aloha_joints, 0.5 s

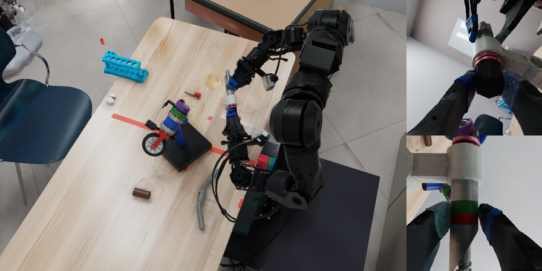R joints -15 50 -11 100 -68 -20 48, 225 -76 230, 32 92 -22, -18 29 94, 24. L joints 17 -10 14 77 55 28 -66, 194 -13 206, 47 -83 31, -15 -42 -90, 21. Camera -20 739 1240, 21 -52 -83, -93 -38 0
[0.304, -0.171, 0.247, 1.340, 0.952, 0.487, -1.151, 0.22, -0.253, 0.865, -0.190, 1.754, -1.185, -0.358, 0.839, 0.26]

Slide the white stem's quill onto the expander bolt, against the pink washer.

[0.307, -0.169, 0.244, 1.339, 0.951, 0.498, -1.150, 0.00, -0.266, 0.850, -0.209, 1.779, -1.222, -0.336, 0.808, 0.00]
